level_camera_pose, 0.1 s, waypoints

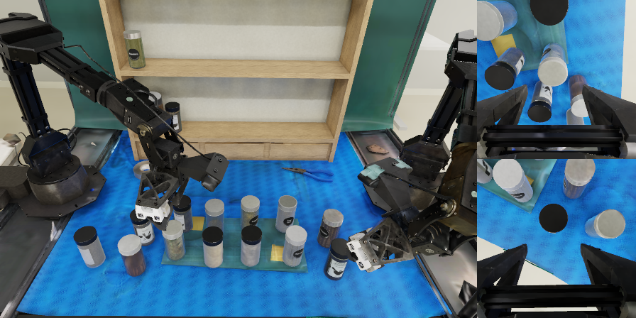R 244 465 362, -23 87 44, 89 0 45, 62. L -131 462 438, 0 100 0, -20 0 -98, 62. Camera 603, 1 59 81, 100 -2 0
R561616341477587544589500545062 L467615360500600500480500402062

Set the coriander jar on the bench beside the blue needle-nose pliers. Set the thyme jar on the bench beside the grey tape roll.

R559620343 L467619360502600500479500402062
